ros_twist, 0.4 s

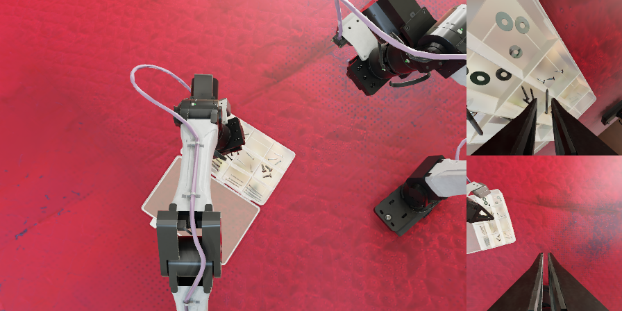R 271 -288 246, 38 -1 -93, 7 -100 4, 7. L 350 -53 35, -18 -33 -93, -40 -84 37, 20. Camera 125 126 923, 23 -18 -96, -62 -79 0

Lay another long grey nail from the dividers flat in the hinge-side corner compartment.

right_twist: {linear: {x: 0.000, y: 0.000, z: 0.000}, angular: {x: 0.00, y: 0.00, z: 0.00}}
right_gripper: {position: 0.006}
left_twist: {linear: {x: -0.001, y: 0.000, z: 0.000}, angular: {x: 0.00, y: 0.00, z: 0.00}}
left_gripper: {position: 0.020}
